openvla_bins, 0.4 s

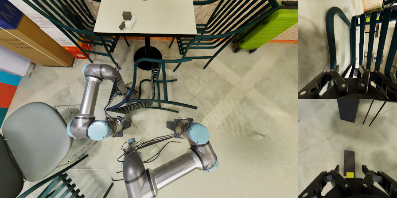R -227 620 1067, -4 6 100, 97 -24 5, 83. L -173 -86 1181, 88 31 35, 42 -18 -89, 75. Camera 1250, -1 -23 -97

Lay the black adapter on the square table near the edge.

127 129 139 128 128 128 239 128 128 128 128 128 128 217
